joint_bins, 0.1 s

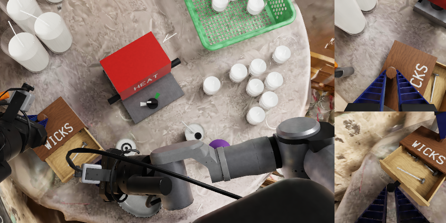R joints -41 -12 72 -85 -13 37 -65, 304 192 44, 35 69 -64, 89 -45 0, 16. L joints -76 63 -109 -73 -34 -18 -28, 478 248 70, 36 -41 -84, -75 -66 0, 22. Camera 184 30 1044, 18 -8 -98, -41 -91 0

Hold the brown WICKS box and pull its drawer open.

129 127 128 127 129 128 128 0 128 128 128 128 128 128 128 0
